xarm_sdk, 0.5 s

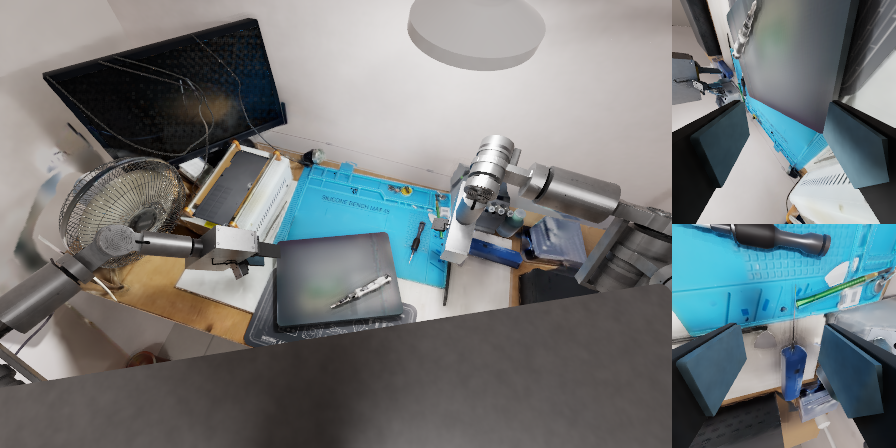R 386 -340 83, 16 -20 -97, 86 -46 24, 55. L 393 102 112, 8 -75 -66, 13 66 -74, 58. Base. Head -9 60. Camera 76 -10 769, 49 -7 -87, -15 -99 0
right.set_servo_cartesian([385.8, -339.7, 82.6, 166.1, 5.7, 60.3])
right.set_gripper_position(568)
left.set_servo_cartesian([392.6, 102.1, 112.1, -131.7, 8.9, 178.6])
left.set_gripper_position(605)
base.move(0.0, 0.0, 0.0)
head.move(-8.6, 60.2)

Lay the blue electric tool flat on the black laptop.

right.set_servo_cartesian([351.9, -445.8, 73.1, 174.6, 1.9, 60.9])
right.set_gripper_position(563)
left.set_servo_cartesian([392.6, 101.9, 112.4, -131.7, 8.9, 178.6])
left.set_gripper_position(592)
base.move(0.0, 0.0, 0.1)
head.move(-8.6, 60.0)
